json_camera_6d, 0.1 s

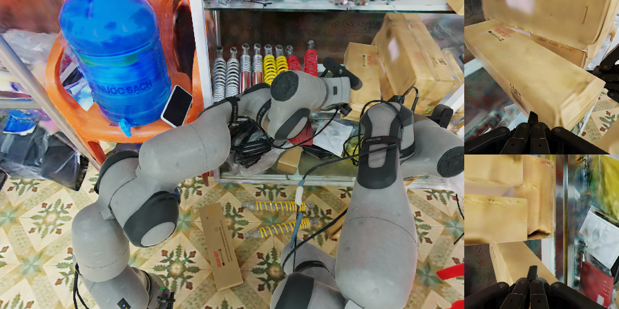R 476 -143 827, 10 -45 89, -3 89 46, 0. L 356 -167 842, 69 -4 72, 53 70 -47, 0. Camera 1143, -1 -56 -83
{"right": {"position": [0.476, -0.143, 0.827], "rotation": [0.994, 0.074, -0.080, -0.029, 0.888, 0.458], "gripper": 0.000}, "left": {"position": [0.356, -0.167, 0.842], "rotation": [0.489, -0.709, -0.508, 0.534, 0.704, -0.469], "gripper": 0.000}}

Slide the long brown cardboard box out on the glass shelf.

{"right": {"position": [0.432, -0.122, 0.818], "rotation": [0.998, 0.042, -0.039, -0.020, 0.896, 0.443], "gripper": 0.000}, "left": {"position": [0.365, -0.127, 0.816], "rotation": [0.485, -0.702, -0.521, 0.511, 0.711, -0.483], "gripper": 0.000}}
